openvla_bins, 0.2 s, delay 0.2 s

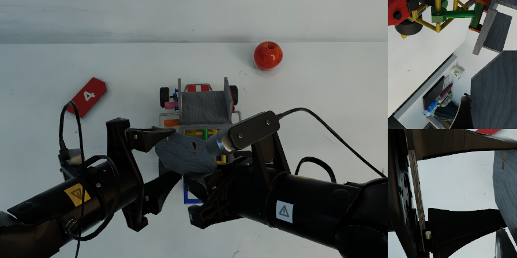R 7 65 420, -66 -6 75, 73 -29 62, 21. L -37 35 438, 63 -32 71, -11 -94 -33, 61. Camera 684, 0 -53 -85

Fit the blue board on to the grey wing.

128 128 128 128 128 128 53 128 128 128 128 128 128 54
